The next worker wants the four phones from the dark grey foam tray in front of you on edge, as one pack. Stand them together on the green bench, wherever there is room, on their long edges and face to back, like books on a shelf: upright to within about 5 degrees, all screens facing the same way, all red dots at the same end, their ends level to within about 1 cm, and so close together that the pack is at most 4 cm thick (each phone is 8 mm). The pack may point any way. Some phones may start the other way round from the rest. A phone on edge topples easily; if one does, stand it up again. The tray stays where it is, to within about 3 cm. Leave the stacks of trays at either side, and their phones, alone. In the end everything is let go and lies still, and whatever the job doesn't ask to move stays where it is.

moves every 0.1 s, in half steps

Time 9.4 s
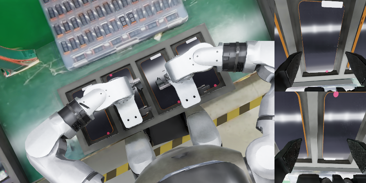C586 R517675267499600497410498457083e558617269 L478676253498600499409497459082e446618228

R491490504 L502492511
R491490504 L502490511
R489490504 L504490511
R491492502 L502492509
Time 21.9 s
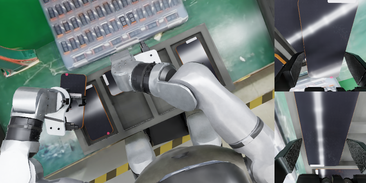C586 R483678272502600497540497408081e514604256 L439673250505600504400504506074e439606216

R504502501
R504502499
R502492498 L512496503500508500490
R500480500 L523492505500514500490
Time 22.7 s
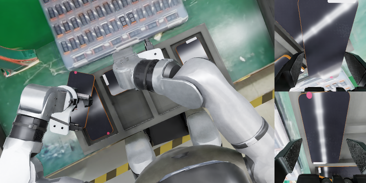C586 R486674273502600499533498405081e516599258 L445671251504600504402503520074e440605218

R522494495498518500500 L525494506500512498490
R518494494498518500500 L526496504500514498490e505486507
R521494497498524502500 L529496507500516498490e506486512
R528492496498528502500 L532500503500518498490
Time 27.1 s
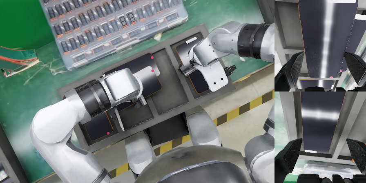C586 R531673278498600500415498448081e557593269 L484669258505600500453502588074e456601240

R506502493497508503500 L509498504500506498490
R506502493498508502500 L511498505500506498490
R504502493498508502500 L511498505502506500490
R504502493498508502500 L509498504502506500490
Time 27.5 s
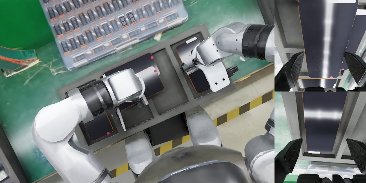C586 R533673278498600500412498452081e559593269 L485669258506600500456503590074e457601240

R504502493498508502500 L509498504
R504502493498508502500 L509498506502506500490
R504502493496508501500e515510497 L509498504
R502502492496506501500e513510499 L505498505
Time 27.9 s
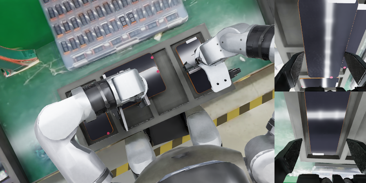C586 R535673278499600499410499457081e561593268 L487669259505600500459502591074e458601241

R494500492 L503498505
R488496497 L503498503
R491498496 L502498502
R491498496 L502498502
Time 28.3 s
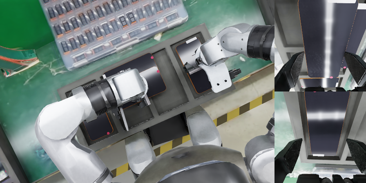C586 R535673278499600499410498457081e561594268 L487669259505600500459502591074e459601241

R491498496 L503498503
R493498494
R497500497
hold
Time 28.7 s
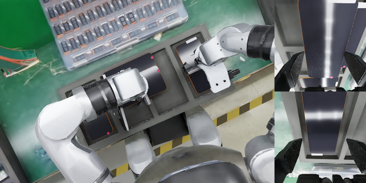C586 R534673277498600498410497457081e561594268 L487669259505600501459501591074e459601241

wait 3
L494502509498502500490
L489506520
L483508529
R500506500 L481508531500500502490
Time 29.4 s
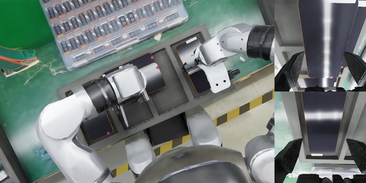C586 R534673277498600498410497457081e561594268 L486670262506600499460503591074e459600242

R500512500 L481508531
R499516504 L481508529e515482505
R499516506 L481508531500500502490e519480506
R498516508 L479508528
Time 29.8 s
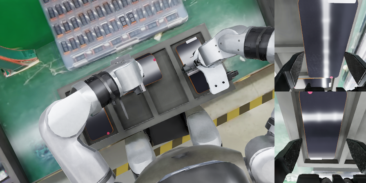C586 R534676276498600497410497457081e561596269 L484671268506600499460503592074e462598243

R498516508 L481512520494498499490
R500518508 L482512518
R500522508 L488516510
R501522506 L492520500e515494505
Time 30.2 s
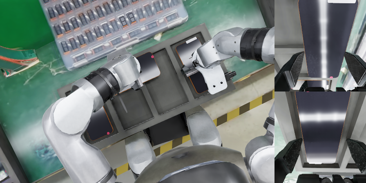C586 R534679276498600497410496457081e560598270 L482673270507600498460505592074e463599244

R500522508 L494518501e519490506
R502516509 L494514499
R502512509 L492514498
R503506507 L490508498
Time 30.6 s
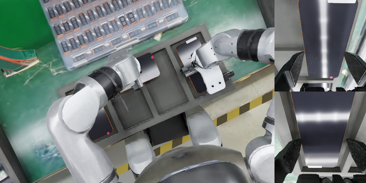C586 R534682277497600497410496457081e559600270 L482675270506600498461504592074e465598244

R503504505 L492506498
R502502502502500500460 L493506496498498502514e506496501
R502502502502500500460 L493506496498498502509
R502502502502500500460 L492504498498498502508
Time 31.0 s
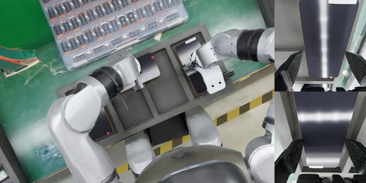C586 R534682277498600497410497457074e559600270 L482675270506600498461505592080e466598245

R501502504502502500460 L494502499
R501502504502502500460 L496502499
hold
hold
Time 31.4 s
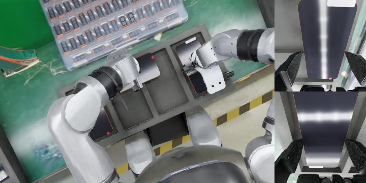C586 R534682277497600498410497457074e559600270 L482675270506600498460505592081e466598245

R502474502 L500486500
R502448500 L500470500
R491446494498490500490 L494472492500492500500
R482462482494482499490 L489484485500482500500
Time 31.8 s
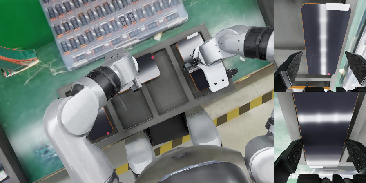C586 R534676278497600499410497456074e560596269 L481672270506600498457505590081e465595244

R477474485496476499490 L489490483498478500500
R474472490500476500490e492492500 L489490485500478500500e492486492
R472476490500474500490 L487490485500476500500
R467478491500472500490 L484494480498474500500
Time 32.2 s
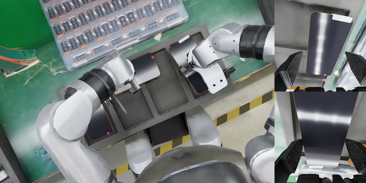C586 R529672276497600497417496444074e558594269 L478670267506600499445505583081e463593242

R469480491500472500490 L482496478498472500500
R474480496502478500490 L487496483498478500500
R474484498502476500490 L487496483498478500500
R468486495502472500490 L485496482500476500500
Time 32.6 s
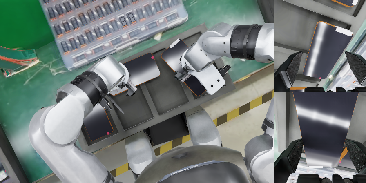C586 R525670274499600496427497432074e554594270 L475670264506600499433505574081e460592240

R464488494502470500490 L484498480500472500500
R476488499502480500490 L491498486498480500500
R475490501502480500490 L491500486498480500500
R471492500502476500490 L485500482498476500500
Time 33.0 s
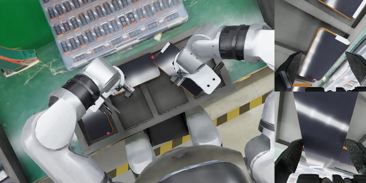C586 R521670273499600496437496422074e550594270 L473669262506600500423504564081e458592238

R464492496502470502490 L482502478498470498500
R475492501503480503490 L490502481496480499500
R475490501504480501490 L492504480496480499500
R471492500504476501490 L488504479498478500500
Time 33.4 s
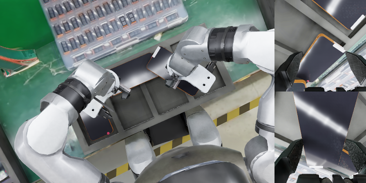C586 R517670272500600496449496414074e546594270 L470669260505600501415504552081e455592236

R464492496502470500490e473508500 L483502476498472498500
R477492503504480501490 L492504482498482498500
R475492501502480500490 L492504482496480499500
R472492498502476500490 L488504479496476499500
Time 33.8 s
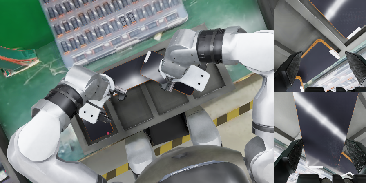C586 R512670271500600496462496408074e542596270 L467669257505600501408504540081e452592233

R466492496502472500490 L483504476497470497500
R466490498503472503490 L485504476498470498500
R464490498503470503490 L485506474498470500500
R464490498504470501490 L485506474496470499500
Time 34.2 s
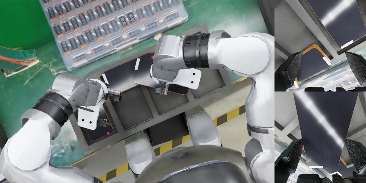C586 R506670269501600495479495402074e536596269 L463669254505600502402504522081e449592229

R463490500504470501490 L485506474497470497500
R465490502504470501490 L485506474497470497500e477514472
R465490500504470501490 L485508474497470497500e477514472
R476490505506480501490 L495504485498480498500
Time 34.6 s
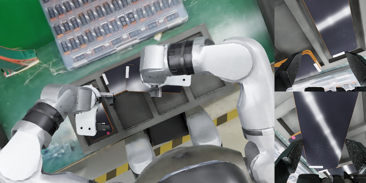C586 R501670267502600495497495400074e530597267 L459670250505600502400505503081e445593224

R476490505506482501490 L497502487498484498500
R475492503504480501490 L493504484498480498500
R471490502504478501490 L490506481498476500500
R474490505503480503490 L494508480496478499500
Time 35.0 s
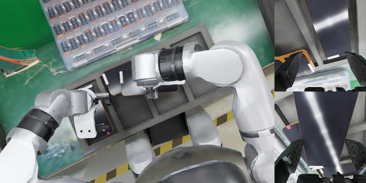C586 R497670266502600495510495401074e527597265 L457670248504600503401504491081e443593221

R476490505503482503490 L494508480497482497500
R476492505503484503490 L494508482497482497500
R474492505506484501490 L495508485498484498500
R478492507506486501490 L497508485498486498500
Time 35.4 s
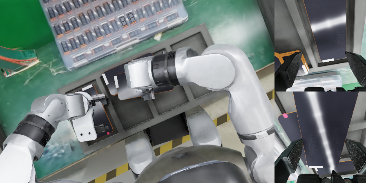C586 R493670265502600495520495402074e524597264 L455671246504600504402504480081e442594219

R482492508506488501490 L497506485498486498500
R485492511506490501490 L497506485497488497500
R488492510506492501490 L499506487496490499500
R488492510506492501490 L500506490496492499500
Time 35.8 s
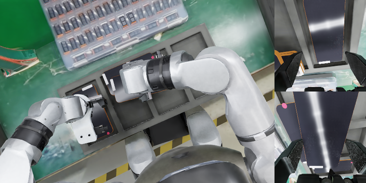C586 R491670264502600495527495404074e522597263 L454671245503600504404504474081e441594217

R488492510504494501490 L500506490498490498500
R488494510504492501490 L501506488497490497500e493512486
R488494510506492501490 L501506488497492497500
R488492510506492501490 L502502492498494498500
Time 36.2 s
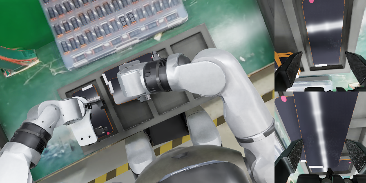C586 R490670264503600495532494406074e521597262 L453672243503600503405504468081e441596215

R488492510506494501490 L499500496500492498500
R487492511506494501490 L499504494498492498500
R487494511506494501490 L502504492498492498500
R487492511506492501490 L500504490498492498500
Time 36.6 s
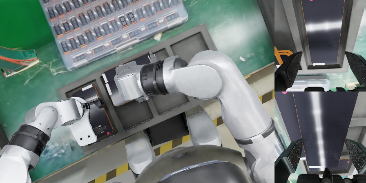C586 R488670263503600495537494407074e519597261 L452672243503600504407504464081e440596214

R489492512506492501490 L500506490498490498500
R489492512506494501490 L503506488497492497500
R492494510506498501490 L504506491497494497500
R493494513 L504504493
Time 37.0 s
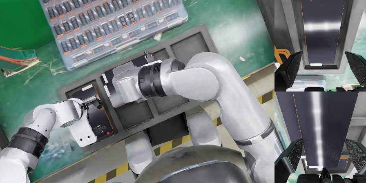C586 R487670263503600495540494409074e519597260 L451672242503600504408504460081e440596213

R495492513 L506504493
R497492514 L506502493
R497492512 L506502493
R497492512 L505502495
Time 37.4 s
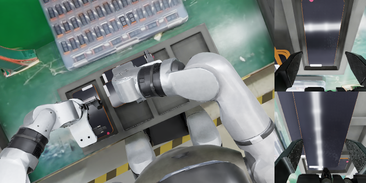C586 R486669263503600496540495409074e518597260 L451673242504600503409505459081e440596213

R498494510 L503502497
R498496508
R499498506
hold
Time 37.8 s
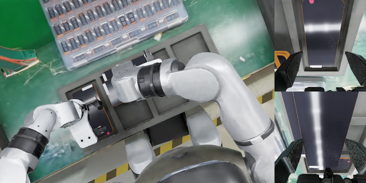C586 R486669264502600497540497408074e518596260 L452673241504600503409505459081e440596213

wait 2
R497504512 L504504499502500500500
R495506523 L509510496504502501500
R492510527 L510512494506502501500
R492512525 L504514499505502503500
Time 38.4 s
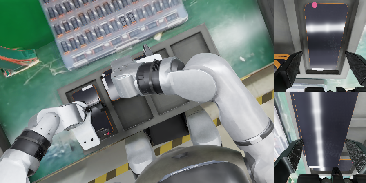C586 R485669268502600498539497408074e518597259 L453674240505600504409506459081e439597213

R492514527 L500516502
R491512529e486506489 L497516503
R494514517e486504489 L497518503
R498516508 L497522503
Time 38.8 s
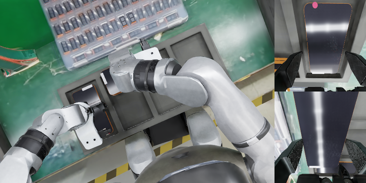C586 R484671272502600498540498408074e516599258 L454677240505600504409506459081e439598213

R502518502 L495524503
R502518500 L493522505
R500516498 L493518505
R500514498 L493514503
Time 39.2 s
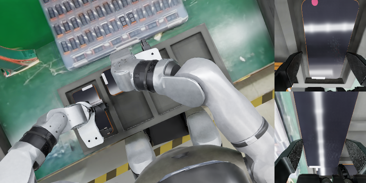C586 R484674272502600497540497408074e515601258 L454681241505600505409506459081e439600215

R500508500 L494508501
R502506500e495496495 L496504501
R502504500500500500514 L496502499500502502460
R500502498500502500509 L496502499500502502460
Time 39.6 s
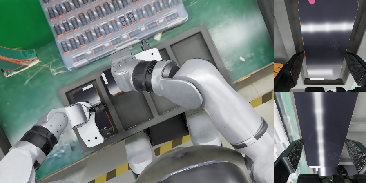C586 R484674272502600498540498408077e515600257 L454681241504600505409506459073e440600216

R500504498500500500508 L498502500500502500460
R503504497 L498502500500502500460
R503504497 L498502500502502500460
R503504497
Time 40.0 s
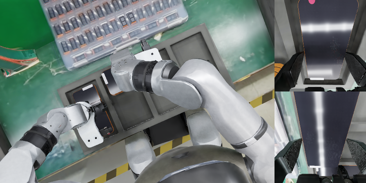C586 R484674272502600499540498408081e515600257 L454681241504600505409506459074e439600215

hold
R500486498 L496474499
R500472498 L497448497
R520462502498514500500 L511434505498484502490
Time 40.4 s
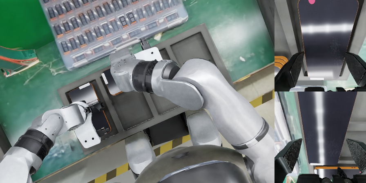C586 R484672273502600499539499408081e515598257 L452676241502600507409505459074e439598213

R538462506498528502500 L529438509497468497490
R540472503498530500500 L536454512497462495490e499494487
R533482497496524499500 L529466515499466496490
R527488498498520500500 L525474516501470496490
